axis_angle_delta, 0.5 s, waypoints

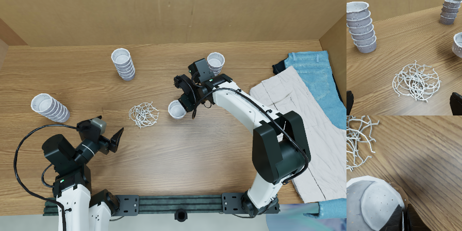R 381 -21 90, 15 42 -90, 68 -70 -21, 5. L 270 242 163, 82 -45 -36, -48 -87 -2, 90. Camera 75 32 801, 33 -2 -94, -2 -100 1

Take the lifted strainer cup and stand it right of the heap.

right position: 1.5 -0.2 -2.6; rotation: 0.58 -0.46 0.68 5.1; gripper: 0.0
left position: 1.5 11.4 1.6; rotation: -0.04 0.05 1.00 35.6; gripper: 9.1
